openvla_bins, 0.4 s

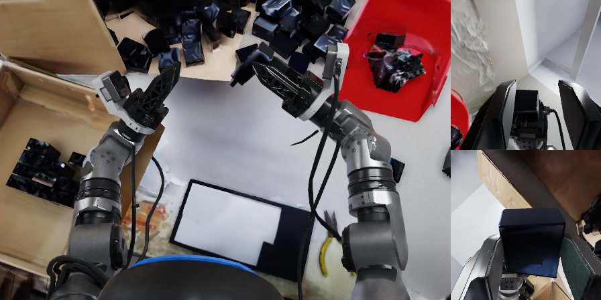R 53 -128 575, -81 -58 -10, 22 -46 86, 42. L -79 -118 582, 59 -69 -41, -12 43 -90, 36. Camera 753, 0 -33 -94

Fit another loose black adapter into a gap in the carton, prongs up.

115 120 120 130 113 136 0 131 125 126 128 128 129 111
